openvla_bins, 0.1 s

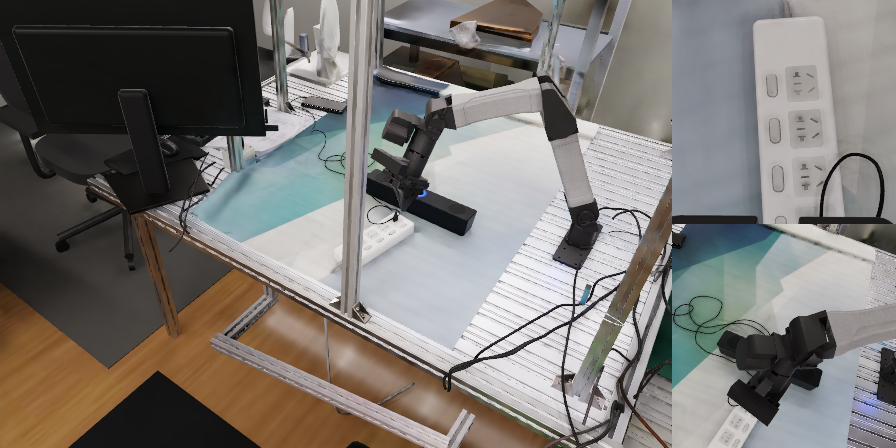R 170 -42 1341, -37 87 33, -61 -49 62, 0. Camera 914, 0 -77 -64

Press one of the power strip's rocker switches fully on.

127 129 127 128 129 128 0
